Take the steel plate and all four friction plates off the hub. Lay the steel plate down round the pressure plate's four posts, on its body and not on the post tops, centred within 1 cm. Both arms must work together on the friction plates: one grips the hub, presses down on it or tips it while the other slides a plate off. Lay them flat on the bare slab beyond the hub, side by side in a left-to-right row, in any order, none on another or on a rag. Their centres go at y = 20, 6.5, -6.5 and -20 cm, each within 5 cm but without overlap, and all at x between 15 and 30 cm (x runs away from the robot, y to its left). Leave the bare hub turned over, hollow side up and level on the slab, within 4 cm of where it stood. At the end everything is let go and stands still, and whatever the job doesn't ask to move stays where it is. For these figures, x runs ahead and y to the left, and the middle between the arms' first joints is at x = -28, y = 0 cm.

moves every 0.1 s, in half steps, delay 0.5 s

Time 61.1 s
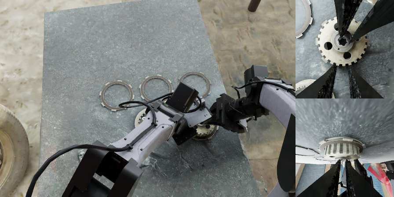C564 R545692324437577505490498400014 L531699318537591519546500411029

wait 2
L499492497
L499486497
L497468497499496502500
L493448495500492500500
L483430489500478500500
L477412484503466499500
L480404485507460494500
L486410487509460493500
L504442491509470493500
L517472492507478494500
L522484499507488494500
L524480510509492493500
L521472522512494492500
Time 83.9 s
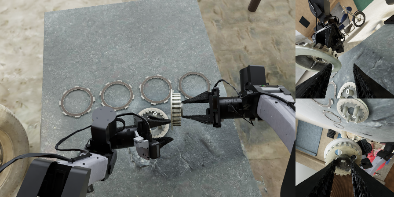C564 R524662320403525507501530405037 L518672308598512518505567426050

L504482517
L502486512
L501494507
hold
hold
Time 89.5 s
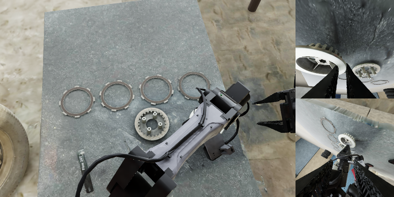C564 R573660316431569521516544411051 L537692316490598520413501451018

L475508513507496514490
L475506513507496514490
L475506513507496514490
L475506513507496514490
L477506512505496513490
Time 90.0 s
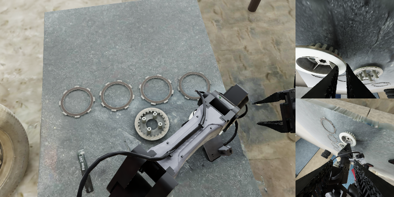C564 R573660316431569521516544411051 L537694316490597520413501451018

L481506509504498510490
L485506505503498508490
L491502501
L494500498
hold
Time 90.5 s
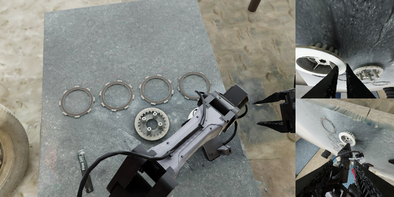C564 R573660316431569521516543411051 L535694317487597523413500451018

hold
hold
hold
L501498498498500499537
L501498498498500499537
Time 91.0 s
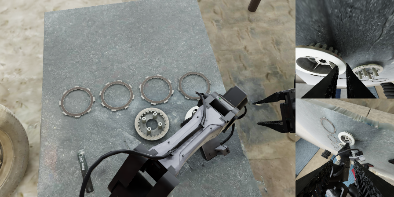C564 R573660316431569521516543411051 L534695318484596524413498450018

L501496498498500499524
L501496498
L501490498
L501484498
L501462498
L501442498
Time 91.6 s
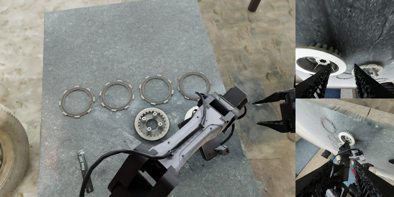C564 R573660316431569521516544411051 L534695318484596524413498450054

L500426496
L494426489
L475432466
L464436452
L467444455
L470444459
L476454464
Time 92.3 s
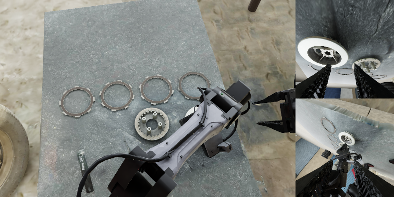C564 R573660316431569521516544411051 L534688318484596525413499450054

L475466461
L485468470502498494500
L494466478506500492500
L500468485506500492500
L499470487506500492500
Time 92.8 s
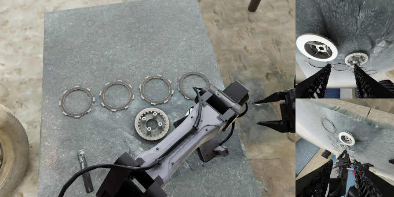C564 R573660316431569522516544412051 L527681311482596522413495450054

L501470487506500492500
L497472486506498492500
L499470487507498490500
L504472491508500491500
L507474494508500492500
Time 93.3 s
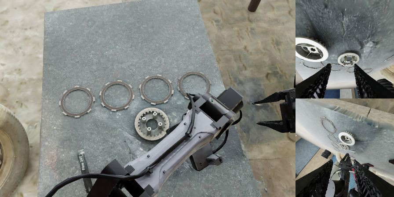C564 R573660316431569522516544411051 L523680307480596520413493450054

L512476498506500492500
L509478499506500492500
L508478501506500492500
L509478499506500492500
L507480499505500493500
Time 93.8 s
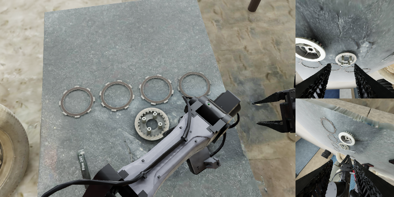C564 R573660316431569521516544411051 L522679305481596521414493450054

L505486498
L503496497
hold
L501504498
hold
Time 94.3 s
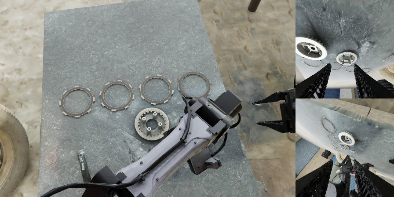C564 R573660316431569521516544411051 L522676305483596523413496450054

hold
hold
hold
hold
hold
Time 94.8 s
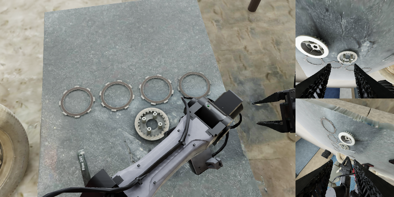C564 R573660316431569521516544411051 L523676304484596523413497450054

hold
hold
hold
hold
hold
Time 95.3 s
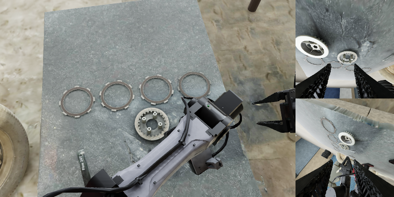C564 R573660316431569521516544411051 L523676304484596524413497450054

hold
hold
hold
hold
hold
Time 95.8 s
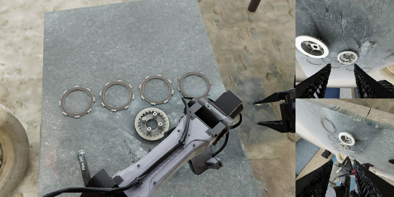C564 R573660316431569521516544411051 L523676304484596524413497450054

done
